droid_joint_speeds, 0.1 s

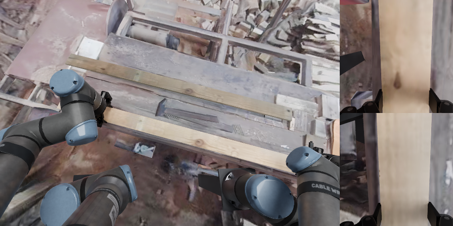R joints -131 -56 -155 -55 91 -114, 78 -544 52, 6 -3 -100, 95 -30 6, 67. L joints -74 -75 -146 -47 88 -57, 326 251 54, 5 -2 -100, 95 -30 6, 67. Camera 84 9 750, 32 -4 -94, -4 -100 3

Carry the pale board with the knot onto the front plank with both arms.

[-0.01, 0.00, 0.00, 0.00, 0.00, -0.01, 0.00, -0.02, 0.00, -0.02, 0.07, 0.01, -0.02, 0.00]
